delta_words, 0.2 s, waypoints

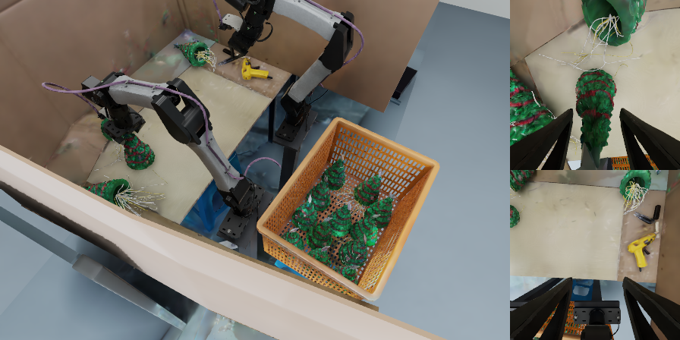R -53 697 919, -36 91 19, 45 0 89, 62. L -419 834 660, -16 98 12, 60 0 80, 58. Camera 968, 0 85 53, 100 0 0

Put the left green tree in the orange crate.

R right 0 tipaway 0 open 1 L right 2 up 10 away 2 tipaway 1 tipleft 2 close 6
